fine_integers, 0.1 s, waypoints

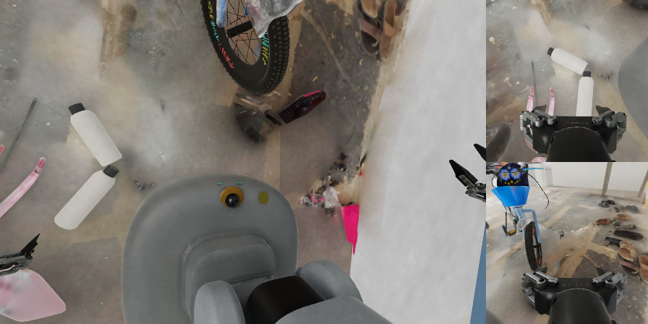R 293 -451 559, 75 31 -59, 37 -93 -3, 104. L 120 464 286, 21 -11 -97, -54 -84 -2, 104. Camera 298 200 836, -10 -37 -92, 4 -93 37
29307,-45092,55892,-25945,-4744,-13168,10360,11976,46378,28609,29528,-8638,3607,10360

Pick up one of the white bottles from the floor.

29306,-45092,55892,-25945,-4744,-13168,10360,8979,46249,24609,29501,-8897,3019,10360
